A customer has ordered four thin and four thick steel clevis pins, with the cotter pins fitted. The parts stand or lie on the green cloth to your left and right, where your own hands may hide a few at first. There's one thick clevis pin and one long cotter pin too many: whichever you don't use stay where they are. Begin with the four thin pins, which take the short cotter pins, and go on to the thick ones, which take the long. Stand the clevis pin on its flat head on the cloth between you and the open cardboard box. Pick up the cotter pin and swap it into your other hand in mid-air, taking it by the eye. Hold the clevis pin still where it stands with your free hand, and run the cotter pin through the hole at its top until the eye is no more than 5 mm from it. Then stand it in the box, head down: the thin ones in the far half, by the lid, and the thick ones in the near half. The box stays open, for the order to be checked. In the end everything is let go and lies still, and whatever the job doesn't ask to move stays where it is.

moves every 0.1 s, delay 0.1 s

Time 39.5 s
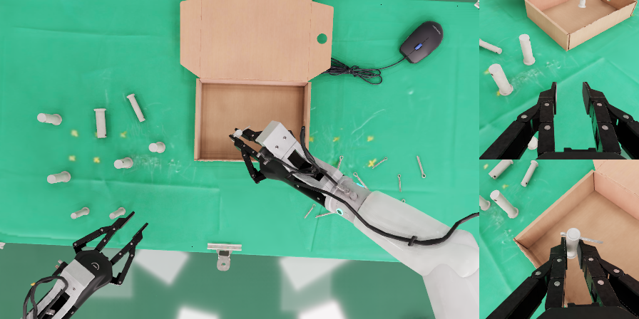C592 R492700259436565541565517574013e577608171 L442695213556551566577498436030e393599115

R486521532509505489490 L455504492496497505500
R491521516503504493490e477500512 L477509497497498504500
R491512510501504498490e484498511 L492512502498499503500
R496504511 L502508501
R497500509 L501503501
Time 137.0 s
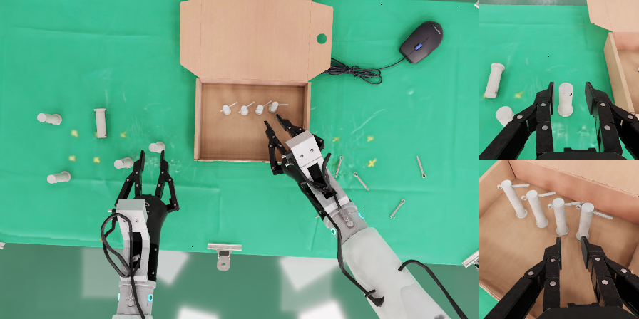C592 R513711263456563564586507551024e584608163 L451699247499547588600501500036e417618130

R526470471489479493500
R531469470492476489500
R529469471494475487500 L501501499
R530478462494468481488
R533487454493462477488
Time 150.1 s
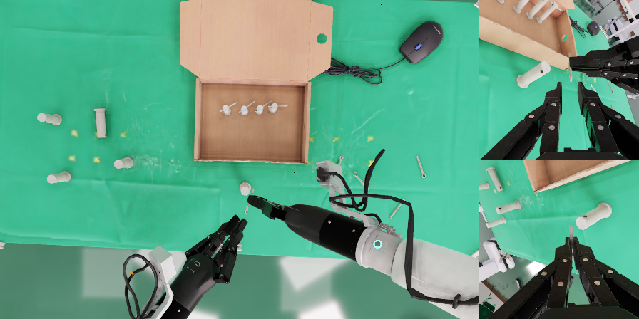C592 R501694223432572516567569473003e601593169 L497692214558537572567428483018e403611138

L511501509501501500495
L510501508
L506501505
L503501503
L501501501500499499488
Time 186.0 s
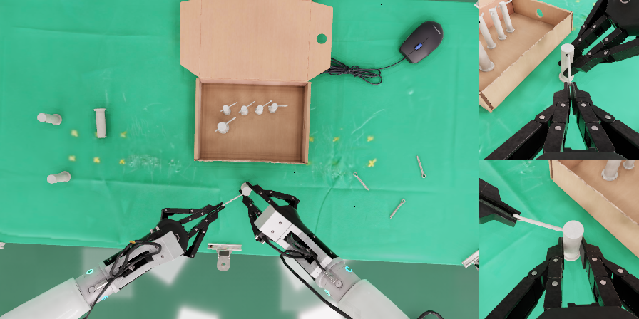C592 R498714227442565549565500576018e584614138 L487705219578545545550500413003e403607161

L497500499
hold
L500501499
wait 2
L501501499
hold
L501500500
L501500501
L502500501
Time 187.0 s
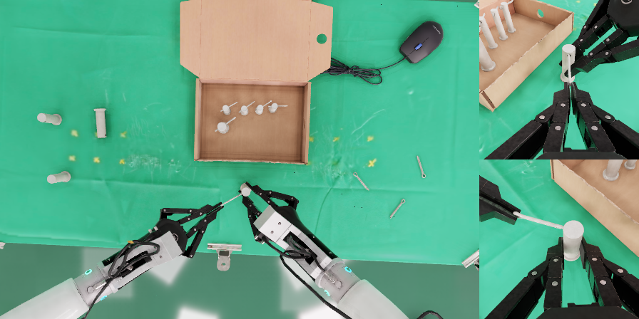C592 R498714227442565549565500576018e584614138 L486705219578544545550500413003e403607161

L502500502
L502499502
L501499502
hold
hold
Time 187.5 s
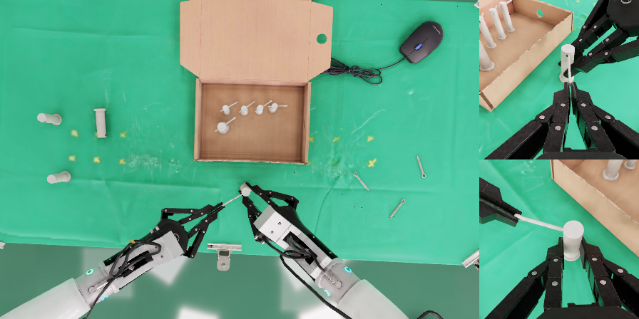C592 R498714227442565549565500576018e584614138 L487705219578545545550500413003e403607161

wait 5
L502500501
L503500502
L506500503
L508500504
L510499506
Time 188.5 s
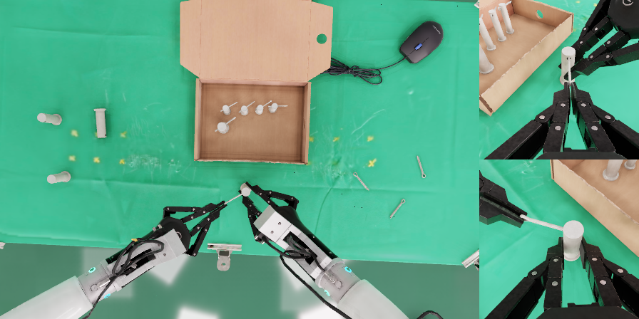C592 R498714227442565549565500576018e584614138 L488705220578545545550500413003e403607162

L510499507
L510499507
L510499506
L510499506
L509500506
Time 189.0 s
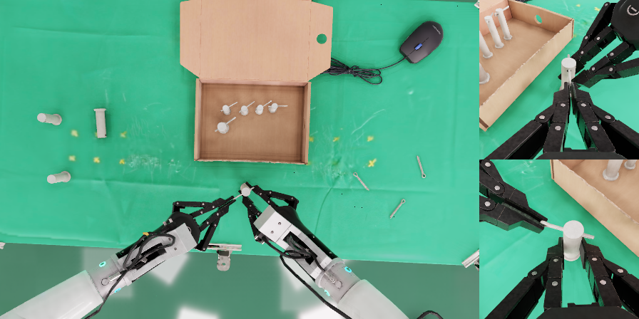C592 R498714227442565549565500576018e584614138 L493705222578545545550500413003e405607164

L507500505
L506499504
L503500502
hold
hold
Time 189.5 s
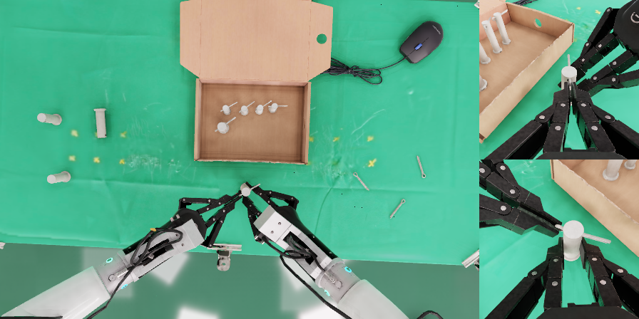C592 R498714227442565549565500576018e584614138 L496705224578544545550500413003e406607165

hold
L499500501500499500514
L499500501500499500509
L499500499499500500506
L499502498
hold
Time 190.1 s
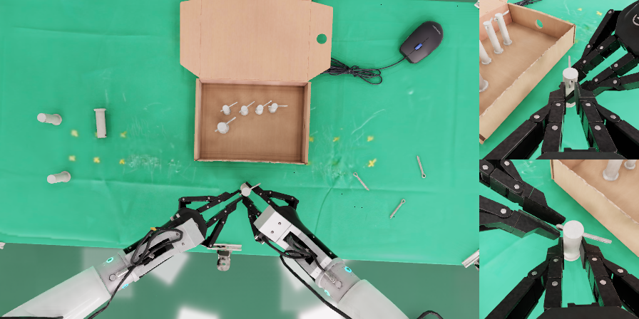C592 R498714227442565549565500576018e584614138 L496705224578544545550500414011e406607165

hold
L498499499
L497499498
R500493500500498501490 L495499497
R499486500500496502490 L494499496
R501471505499495506490 L488497493
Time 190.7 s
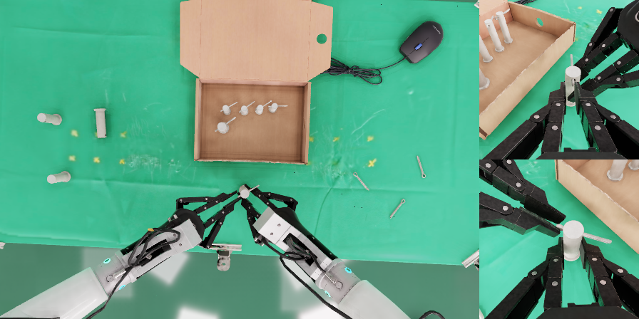C592 R497713226440564548563501578018e585613139 L494705224577545545550500413011e404606164

R502460508498495508490 L482496490499499500500
R502463524495501510490 L464495491500492502500
R501471535492506511490 L449494494501486504500
R497481552496507508490 L434499495500480506500
R494489562501506504490 L429501497500476507500
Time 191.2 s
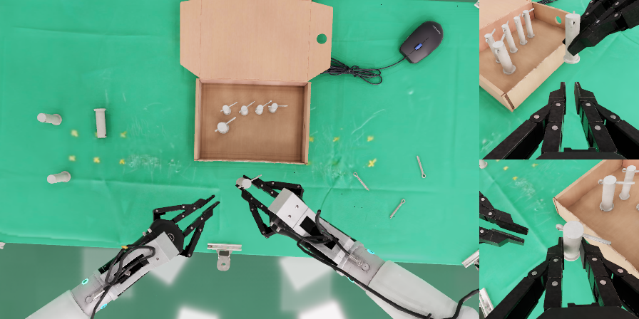C592 R497699234431559542562519576018e589610147 L480700223570545556561505421011e395602155

R489497561508500496490 L431502496499475507526
R486503556513493490490 L433504493497476507526
R489516538510493489490 L435503494495480505517
R491524523504495491490 L436502495494483503500
R493523509499497494490 L435498501494489503500
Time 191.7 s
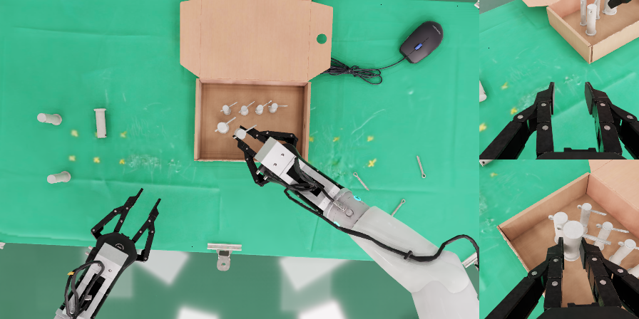C592 R495705257436561547560501580018e577612164 L447698225537551577586513450036e386596137

R494515506497499498490 L436496503493493501500
R495508505 L432494507493497500500
R496505504 L432492510493501499500
R495500503 L431492513494503500500
R496497502 L432490516496503501500
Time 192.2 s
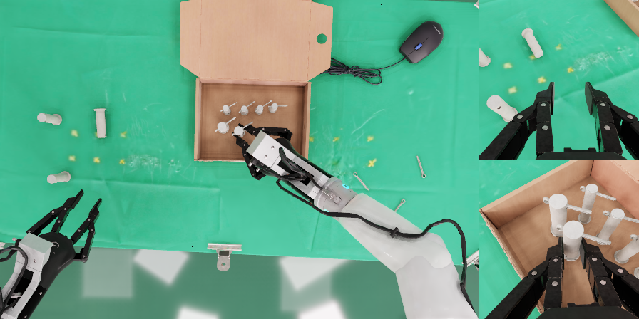C592 R494713259438565544558500582018e569611171 L416698224533561572590502457036e377582140

R498496503e505497502 L448492517497502501500
R499498502e506497503 L462497517498500501500
R503499504 L484503514499499501500
R504499504 L499509510499499501500
L506508504
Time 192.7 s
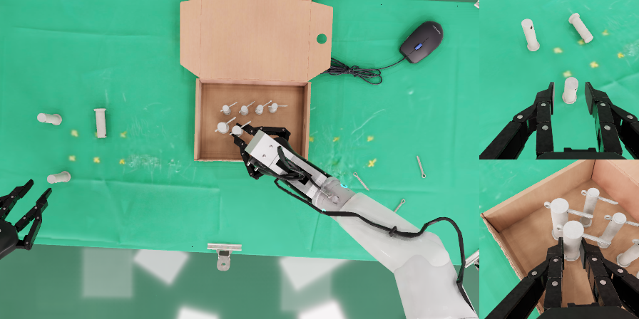C592 R493712259438565544558501581018e569611172 L394697230532566568591500458036e375578147

L503503502
hold
hold
hold
hold
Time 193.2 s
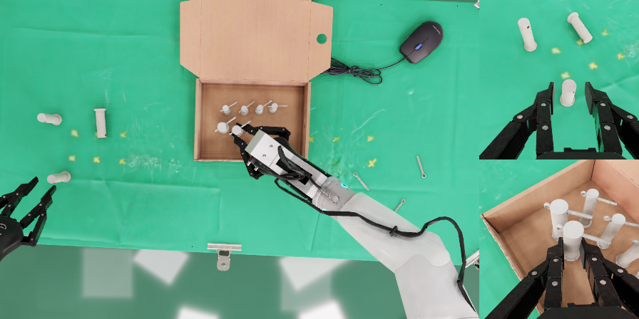C592 R493712259438565544558501581018e569611172 L395699230532567568591500458036e376579148

hold
hold
R500501500 L501506502
R500502500 L502512503
R499502500 L507519507
R496501500 L510525508
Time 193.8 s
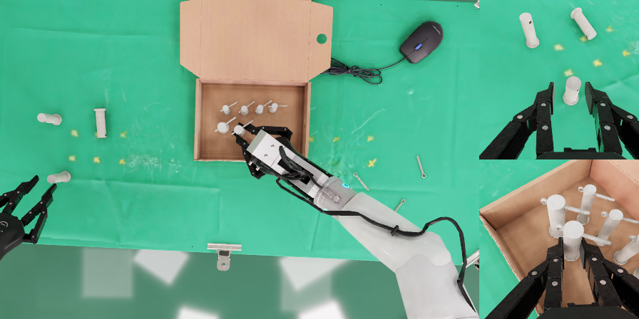C592 R494713259438565544558500581018e569611172 L394702231531567568591500458036e378582149

R496501500 L511520507
R497500500 L512512504
R497500500500500500514 L508505501500501499486
R498500499500500500512 L505502499500500500486
R498500498500500500510 L502500499500500500468
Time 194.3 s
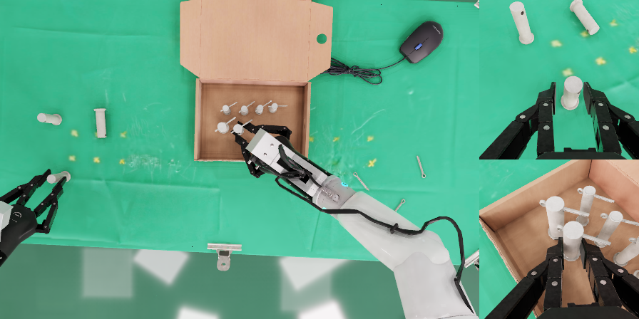C592 R493713260438565545558500581023e568611172 L397709234532567567591500458029e384592151

R500503497 L498499500500499500475
R500503497 L497499500501500500482
R500501498 L499499500501500500482
L502501499500500500482
hold
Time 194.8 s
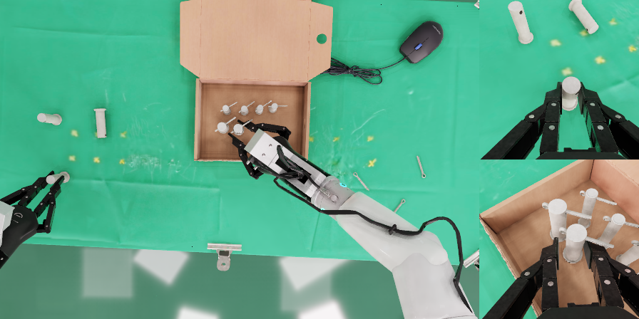C592 R493713260438564544558500581029e568611172 L397709234531567568591500458019e384592151

L497499501
L497500501
L498500501
hold
L504500500
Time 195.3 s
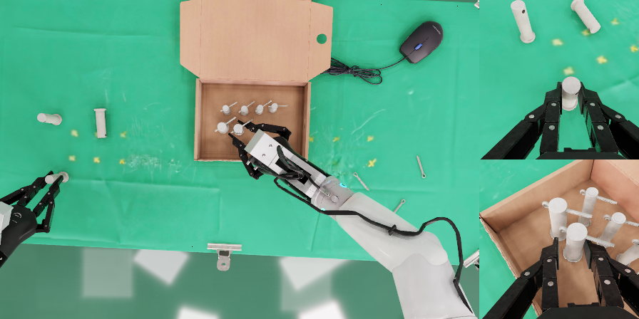C592 R493713259438565544558500581029e568611172 L396709234531567568591500458019e384591151

L502500500
hold
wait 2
R503498497 L500492500500501499490
R507496495500499500500 L500484500501502498490
R512496492499498500500 L508477501503505499490
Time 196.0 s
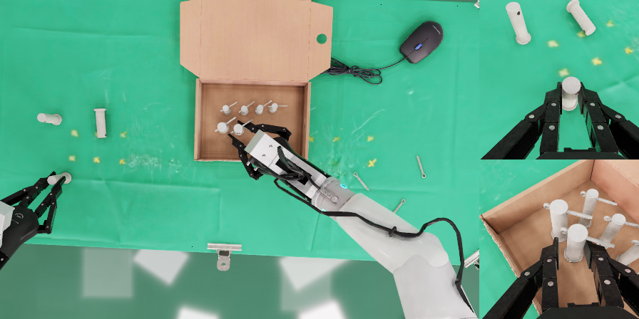C592 R493712259438564544558500581029e570611171 L398708233533566568590499457019e383590151

R514495491497498500500 L517475499504507500490
R516492489496496499500 L536482497504506501490
R519489490495495498500 L547488498505505503490
R528478488492495498500 L557495493505504503490
R534469486490494499500 L557501490504504504490
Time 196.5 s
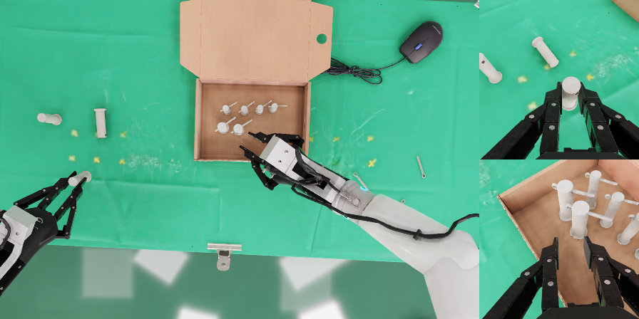C592 R500709251435568534554509584029e580606173 L416698234539561569585507447018e378584148

R542470490489496496500 L562505487503506503490
R543472492488499493500 L566505487503509502490
R550480489489499489482 L567503489502513500490
R560489487488501486482 L568502491502517499490
R564495484487503483488 L567498497501522498490
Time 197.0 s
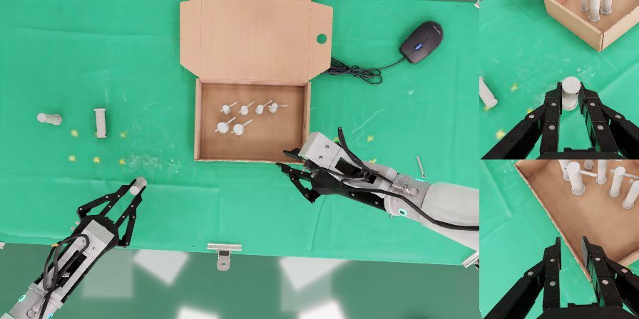C592 R521698242443581514553523581019e594590181 L447700229547559565573515434018e382589147

R561495485488505482500 L567495501499525497490
R559495485490506482500 L565491508499529498490
R560496484490507482500 L568486514499531497490
R556502484492507481500 L571486516500531498490
R551507486494506481500 L576486514499530498490
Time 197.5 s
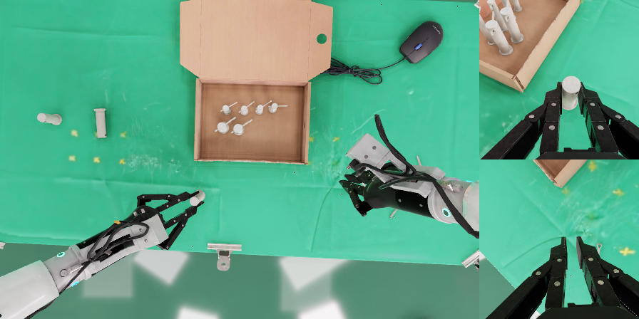C592 R552698232473596500571520568012e598578187 L477703224573561531537503407018e392589173

R532518491498502484500 L567494506499524500490
R515526497501501486500 L556502501500519502490
R500525498502499491500 L533510497499511504490
R495521497501498494500 L516513498500506505490
R495511499501499497500 L506511498500503503490
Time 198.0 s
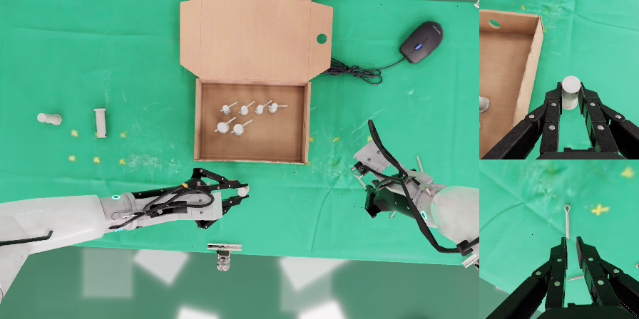C592 R566708229499600499577502563012e594579191 L500705226576565505507500400018e417592194

R495503500 L501509501
R498500501 L502505497
L503502494e504500502
L502500496
L503498500
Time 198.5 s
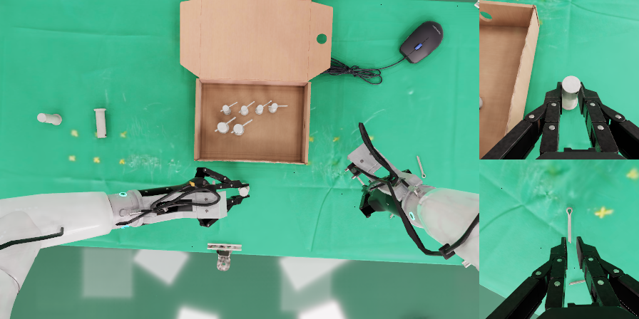C592 R565710228500600500577500564012e592581191 L500709226574567504505500400019e421594194

L503498501
hold
hold
hold
hold
R500507500 L500501500
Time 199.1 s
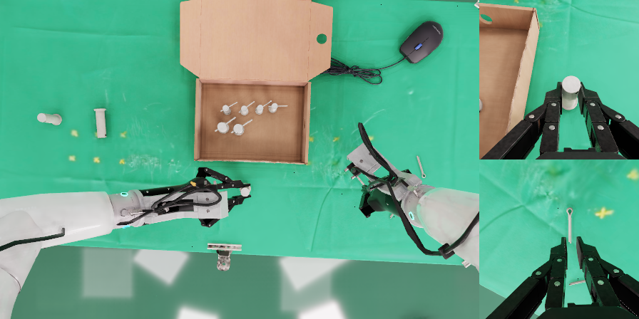C592 R565710228500600500577500564012e591581191 L500708226575566504505500400019e422594194

R500515501 L500502500
R499519499 L500503499
R498519498 L501503497
R498513498 L501503498
R498508498 L500502499
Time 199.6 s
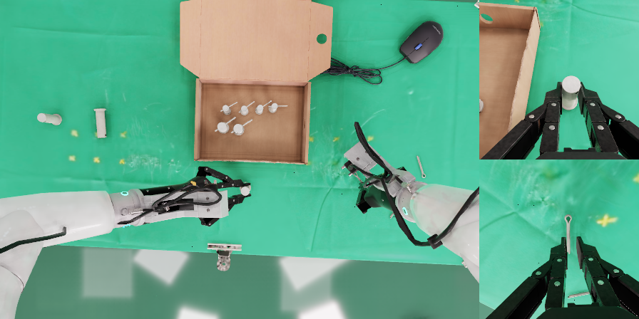C592 R565717229500600500577500564012e588584191 L500709227575566504505501400019e423595194

R499504499 L500502498500500500515
R499503499 L500501498499500500515
R499502499 L500501499499500500512
R499502499 L499502499
R499502499500500500488 L500502496e497497501
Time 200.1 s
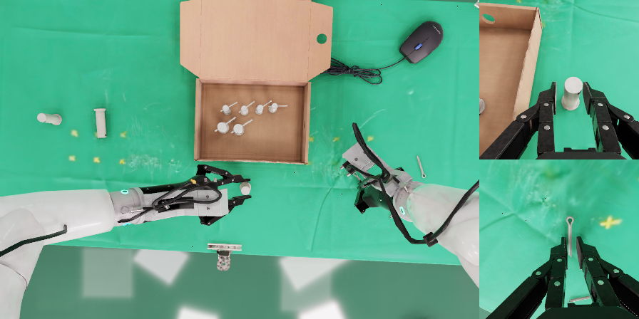C592 R565718229500600500577500564012e587585191 L501709227575566504505500400031e424596193

R499502499500500500488 L499501498e497496502
R500501499500500500495 Le497496502
Le497496502
Le497496502
Le497496502
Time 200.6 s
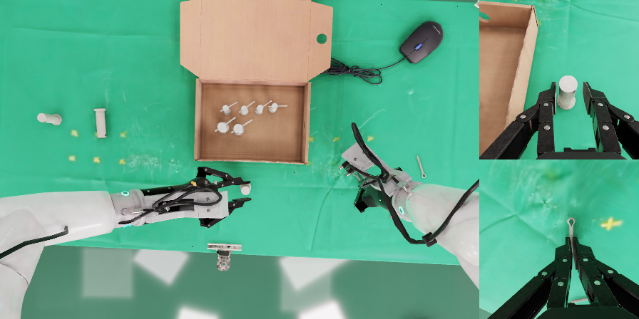C592 R565719229500600500577500564003e587585191 L500709226575566504505500400031e424596193

Le497496502
Le497496502
Le497496502
Le497496502
Le497496502
Le496496502
R500493499499500502498 L496495500501499499500e490494502
R500485499498499504498 L493489500501499498500e484491501
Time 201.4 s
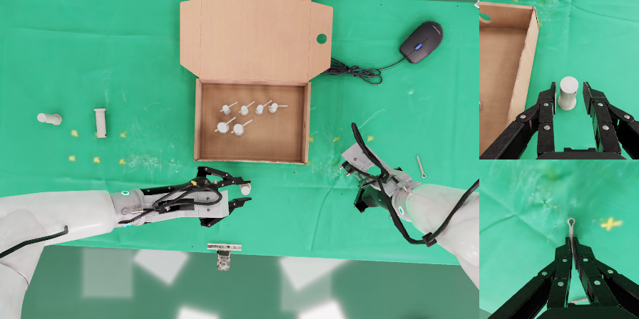C592 R565718229500600500577500564003e588585191 L501709226575566504505500400031e422596193

R492474500499492507498 L485484503500492495500
R482468501500486510498 L482480506500486492500
R467470499503474514498 L480484500497478490500
R457473499507464517498 L480487498496473490500
R457480498512460517498 L482493489493469490500
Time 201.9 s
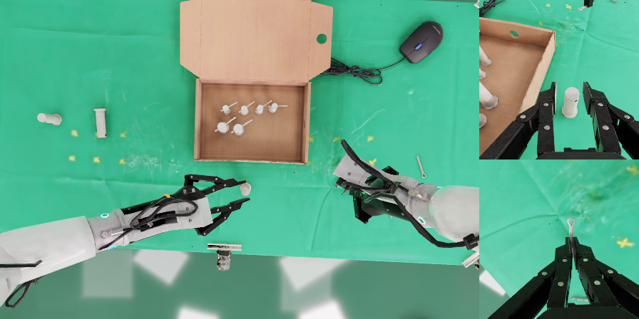C592 R553706227482598497549511587003e595580189 L499698227582554521526499404032e407593185

R461485497515459515498 L483497487491466490500
R465488493518460513498 L486502479484463487486
R464488495521461513498 L489506472478462484486
R465489493523462511498 L496507467475466479491
R464489493524463510498 L502506465474470475500
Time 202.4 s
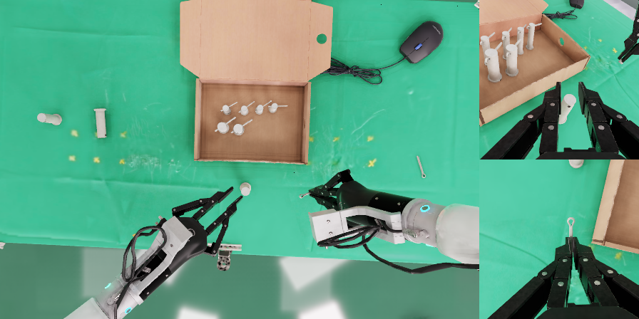C592 R531699226456590505471481594003e601582180 L494692225567543560574469440020e395603154

R456487493527464510498 L506501472481478476500
R450486493528466511498 L508496478486483477500
R451489491523474509498 L507498483491488485500
R453493494519483508498 L507497488494490490500
R465500496515488505498 L503498494496494495500
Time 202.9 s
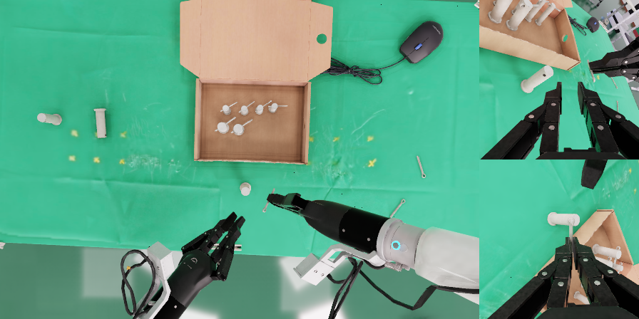C592 R509692225437576513434438542003e603589171 L496692215559537571569430479019e401610140

R479507497511493502498 L502500497
R490505499506497500498
R495501499
hold
hold
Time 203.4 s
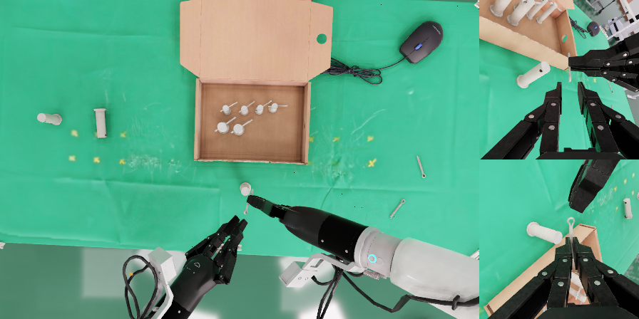C592 R501694224433573517432432527003e601594167 L497692214558537573567428483019e403611138

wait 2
L503501505501500499493
L507502509502501499493
L510500510502501499495
L510498509
L506499504501500499495
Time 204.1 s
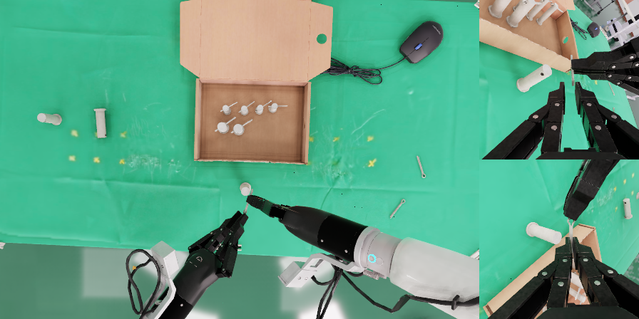C592 R501693224433573517433431527003e600594168 L498693216558536573567428483013e405613139

L503499502500500500495
L503498501500501500490
L501499501500500500493
L500499502
L500499502
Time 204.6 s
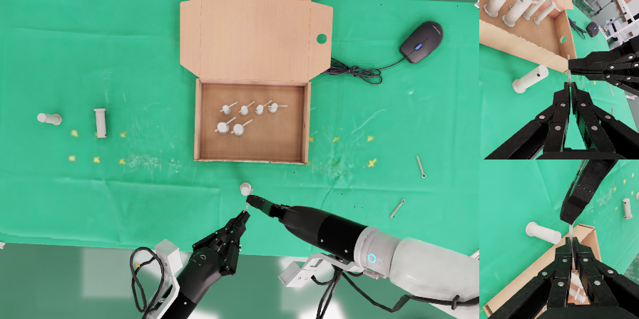C592 R501693224433572517432431527003e600594168 L500693217558536573567428482003e406613140

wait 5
R500500499500500500514
R500500499500500500510
R501501499500500500506
R502501500
hold
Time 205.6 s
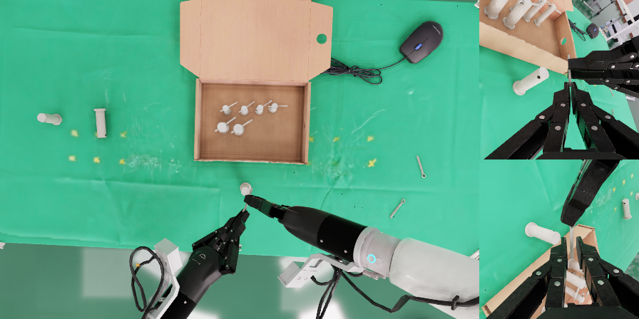C592 R500693224433572517432431527012e601594168 L499693217558536573567428483003e406613140

hold
R505495499499500501500
R510489498498500502500
R516492498492506501500
R518497499487511500500
R512509499480517497500 L497502498503503504498
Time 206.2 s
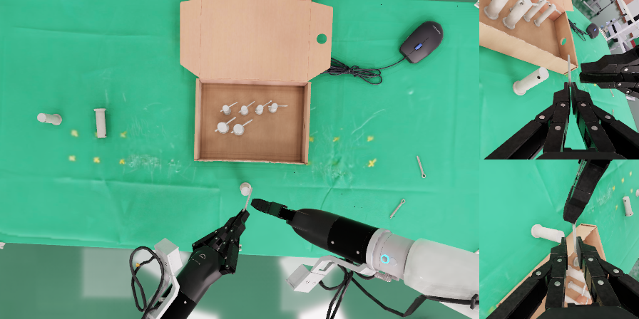C592 R504691222433573514436433537012e602593168 L499693217558536573567428483003e406613140

R507520500473522494500 L494503496506506508498
R499521503470525499500 L486506495510509513498
R494518506469530505500 L480509493513511517498
R492519503470536511529 L475511491517514522498
R490518502474539514529 L473511490519517525498
